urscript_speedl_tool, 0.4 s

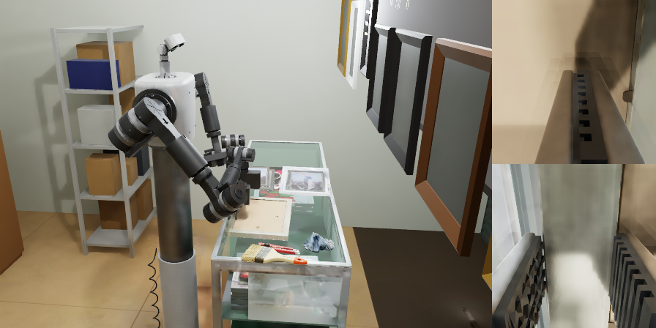R -56 846 1669, 1 100 0, 99 -1 -15, 24. L -3 836 1805, 5 100 -2, -99 5 16, 0. Camera 877, 0 34 94, 100 0 0

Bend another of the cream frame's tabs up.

speedl(in_tool([0.000, 0.000, 0.000, 0.00, 0.00, 0.00]), a=5) # right
rq_move(255) # right
speedl(in_tool([-0.004, 0.009, 0.018, 0.00, -0.02, -0.02]), a=5) # left
rq_move(255) # left
